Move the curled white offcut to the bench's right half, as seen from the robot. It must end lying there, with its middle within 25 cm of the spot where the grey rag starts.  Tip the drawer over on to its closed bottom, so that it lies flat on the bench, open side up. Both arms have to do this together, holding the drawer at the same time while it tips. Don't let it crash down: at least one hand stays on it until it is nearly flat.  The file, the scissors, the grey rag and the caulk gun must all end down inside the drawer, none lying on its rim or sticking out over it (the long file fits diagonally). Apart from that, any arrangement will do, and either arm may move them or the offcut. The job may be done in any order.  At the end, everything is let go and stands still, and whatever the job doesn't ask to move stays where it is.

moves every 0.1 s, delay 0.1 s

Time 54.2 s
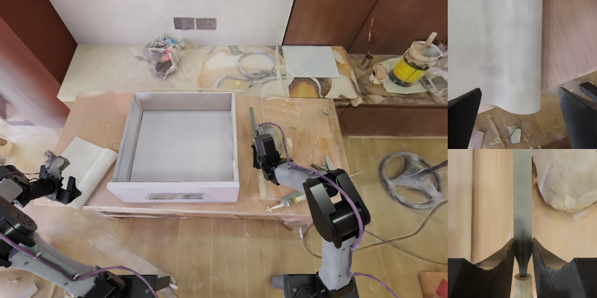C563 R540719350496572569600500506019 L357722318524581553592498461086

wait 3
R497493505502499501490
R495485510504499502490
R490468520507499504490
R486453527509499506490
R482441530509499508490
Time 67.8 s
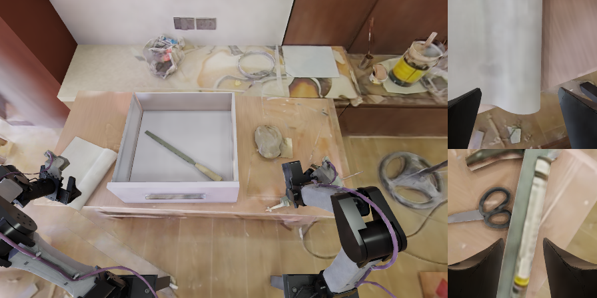C563 R590722317569563536551493414043 L357722318524581553592498461086

R518498502506510496500
R515496502505508496500
R515496504507508496500
R515495506509508496500
R517495505509509496500
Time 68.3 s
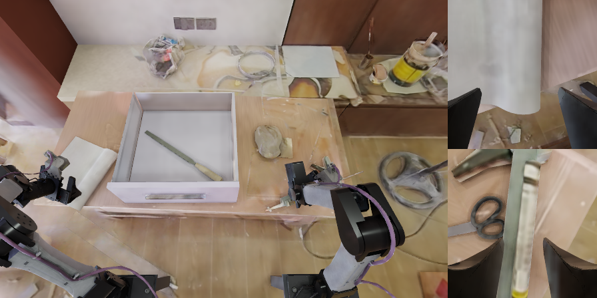C563 R593723318571562534545498411043 L357722318524581553592498461086

R515495503506508496500
R512493504506507496500
R509492506506506496500
R509491507506505496500
R508491507505504496500
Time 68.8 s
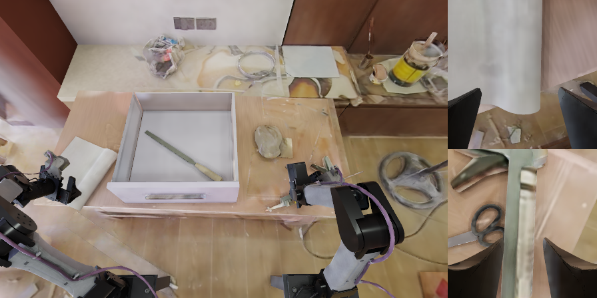C563 R595724317573561532540501408043 L357722318524581553592498461086

R508491506505504496500
R508491506504503496500
R508491506504503496500
R508492505504503496500
R507493505503503497500
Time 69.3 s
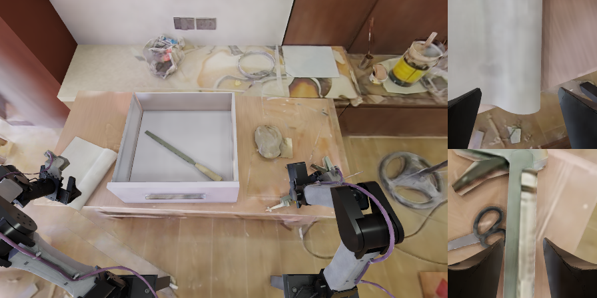C563 R596723318574559533539502408043 L357722318524581553592498461086

R505494504502502498500
R502495504
R500496504
R500497505
R499498504
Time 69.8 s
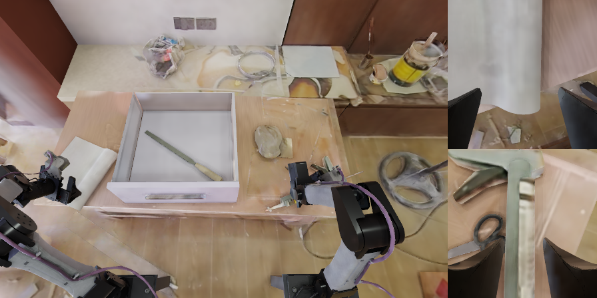C563 R597722319576557532537503407043 L357722318524581553592498461086

R499499502
hold
hold
hold
R500503499499500500532
R502507497498500500532
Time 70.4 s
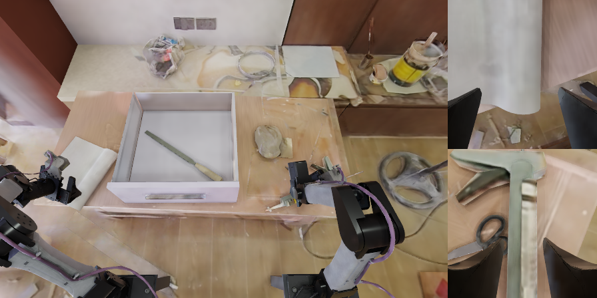C563 R597722319576557532537503407058 L357722318524581553592498461086

R504516494495501500517
R507525491493502499500
R508532493494502499500
R508531497496502500500
R506522498
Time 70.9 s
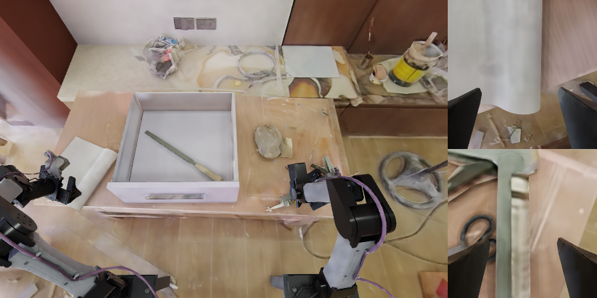C563 R600731317577558527535497406075 L357722318524581553592498461086

R505518501499500500500
R503516504501500500500
R503517503
R503515502499499500500
R503512503500498500500
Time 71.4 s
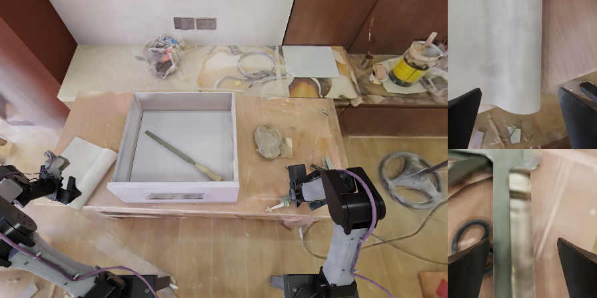C563 R601737319577557527533500406075 L357722318524581553592498461086

R502510503500498500500
R501509499
R501508500498498500500
R501507503499497501500
R500506503500497501500
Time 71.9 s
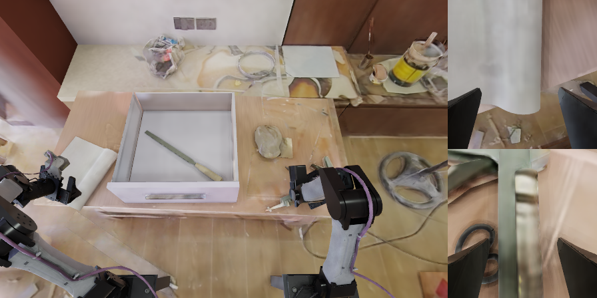C563 R602738322577556530533504406075 L357722318524581553592498461086

R499506501499497501500
R498506498497497501500
R498507496496498501500
R498507496496498501500
R498507496497498501500
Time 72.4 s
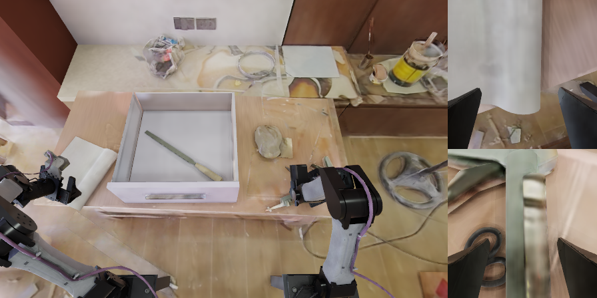C563 R602738323577556531534506406075 L357722318524581553592498461086

R498507496497498501500
R498507495497498501500
R498506496497498501500
R499503497
R500502498
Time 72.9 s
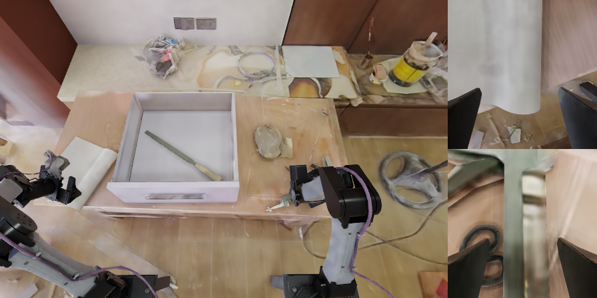C563 R602739323576557531535504406075 L357722318524581553592498461086

R500501498
R500501497
R501501497
R501501497
R501501497
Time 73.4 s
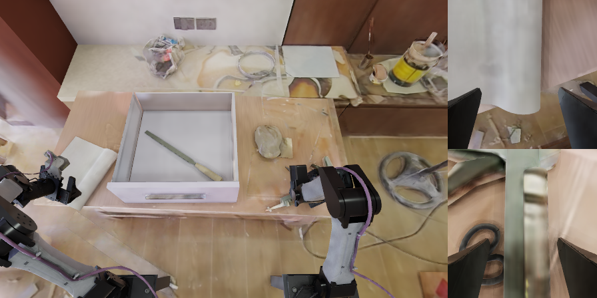C563 R602739323576557531536504407075 L357722318524581553592498461086

R500501497
hold
hold
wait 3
R500500499500500500460
R500500499500500499460
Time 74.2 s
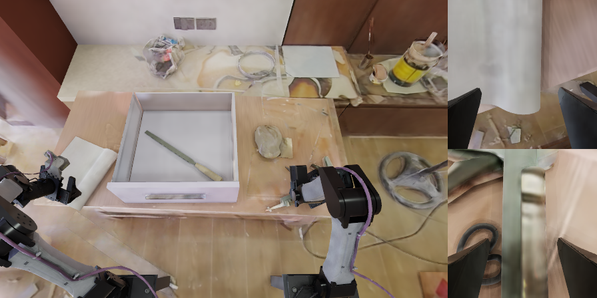C563 R602739322576557531535503407057 L357722318524581553592498461086

R500500500500500500460
R500500499500500499464
R500500499500500499464
R500500499500500499464
hold
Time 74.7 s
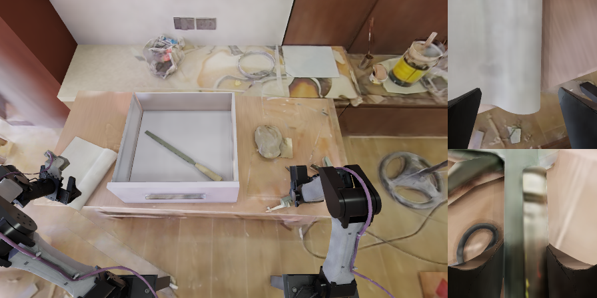C563 R602739322576557531535504407036 L357722318524581553592498461086

R500496502501500500490
R501491504503501500490
R500478509506501500490
R500466514508500500490
R499448520512500500490
R500432527515500499490
R502436531516501498490
R504438527514502496490
R505443517509502496490
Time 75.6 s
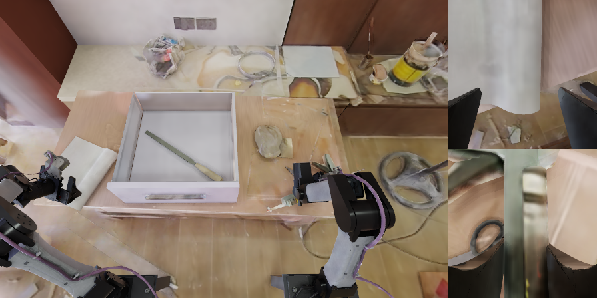C563 R600730322573560532537505407036 L357722318524581553592498461086

R506450515507503496490
R505453520510502496490
R506457522511502495490
R506459523511502495490
R506461522510502495490
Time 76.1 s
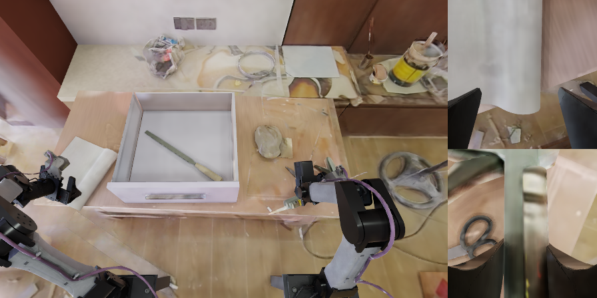C563 R601727316573563527537496407036 L357722318524581553592498461086

R506463522510502495490
R506462525512502495490
R505462528513502495490
R505461529514502495490
R505461530514502495490
